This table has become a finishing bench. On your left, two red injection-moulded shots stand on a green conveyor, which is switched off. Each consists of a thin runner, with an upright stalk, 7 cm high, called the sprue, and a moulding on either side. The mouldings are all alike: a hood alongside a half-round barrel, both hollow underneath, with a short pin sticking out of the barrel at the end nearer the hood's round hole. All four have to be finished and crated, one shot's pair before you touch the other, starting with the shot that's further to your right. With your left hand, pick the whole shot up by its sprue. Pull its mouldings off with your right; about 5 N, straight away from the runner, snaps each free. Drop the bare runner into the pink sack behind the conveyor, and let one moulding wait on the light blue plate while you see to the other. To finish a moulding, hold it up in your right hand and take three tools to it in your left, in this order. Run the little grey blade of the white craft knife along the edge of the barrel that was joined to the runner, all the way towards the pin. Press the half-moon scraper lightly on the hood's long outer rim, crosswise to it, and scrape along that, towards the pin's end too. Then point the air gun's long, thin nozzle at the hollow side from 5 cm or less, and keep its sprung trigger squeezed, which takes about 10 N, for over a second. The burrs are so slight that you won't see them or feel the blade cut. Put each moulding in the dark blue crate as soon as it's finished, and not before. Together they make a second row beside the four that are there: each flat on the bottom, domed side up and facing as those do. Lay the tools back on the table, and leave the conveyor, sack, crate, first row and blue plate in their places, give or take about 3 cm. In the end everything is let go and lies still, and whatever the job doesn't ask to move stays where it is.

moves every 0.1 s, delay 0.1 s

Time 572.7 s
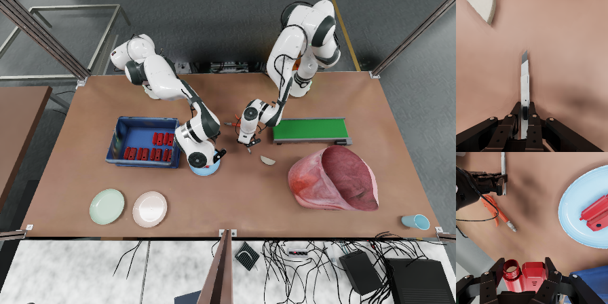C570 R475714350503579562430546445065e408648404 L525763360500600498410499456015e578616429

L500502500501500500486
L500502500501500500486
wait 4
L501499500
L501497500
L500484501500505499490
L499471502500511499490
L494448506500525499490
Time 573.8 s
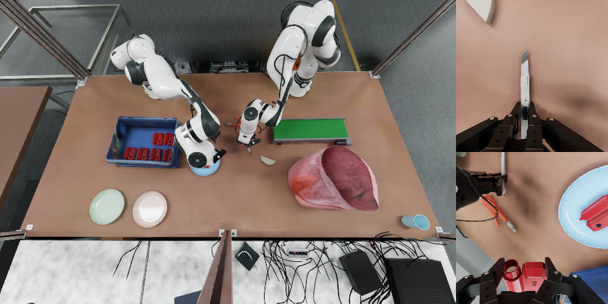C570 R475714350503579562430546445065e408648404 L524762361500600499408500460014e579615430

L490429509499537499490
L484414514499549499490
L481407518498555499490
L475408520498559499490
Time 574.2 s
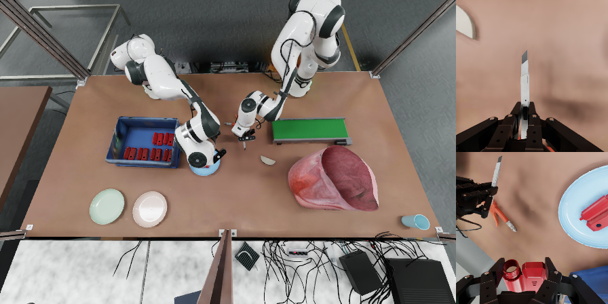C570 R475714350503579562430546445065e408648404 L518741365499600501400499504014e586607435

L470412520497560499490
L464425513496557498490
L459436506496554498490
L461455495496542497490
